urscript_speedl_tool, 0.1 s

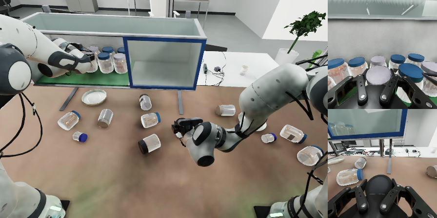R 130 708 605, -15 38 91, 99 0 16, 80. L -469 463 939, 13 24 96, 99 1 -14, 72. Camera 822, 2 71 71, 100 -3 0

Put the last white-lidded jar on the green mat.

speedl(in_tool([0.000, 0.000, 0.000, 0.00, 0.00, 0.00]), a=5) # right
rq_move(76) # right
speedl(in_tool([0.000, 0.000, 0.000, 0.00, 0.00, 0.00]), a=5) # left
rq_move(76) # left
